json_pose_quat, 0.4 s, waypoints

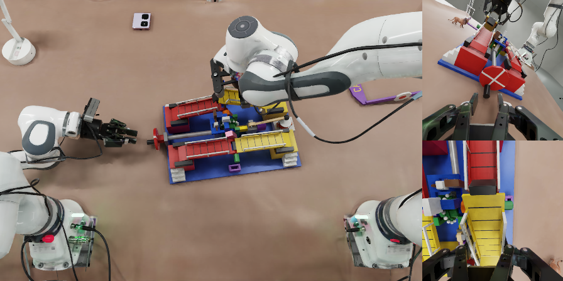R 400 -86 142, 2 -10 -100, 99 14 0, 53. L 282 302 61, -8 -93 -35, -85 -12 52, 38. Camera -94 15 1027, 35 1 -94, 1 -100 -1
{"right": {"position": [0.400, -0.086, 0.142], "rotation": [0.037, 0.656, 0.753, -0.031], "gripper": 0.053}, "left": {"position": [0.282, 0.302, 0.061], "rotation": [0.514, 0.706, -0.419, 0.250], "gripper": 0.038}}

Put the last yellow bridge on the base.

{"right": {"position": [0.398, -0.095, 0.136], "rotation": [0.040, 0.656, 0.753, -0.036], "gripper": 0.012}, "left": {"position": [0.281, 0.302, 0.061], "rotation": [0.514, 0.706, -0.417, 0.252]}}
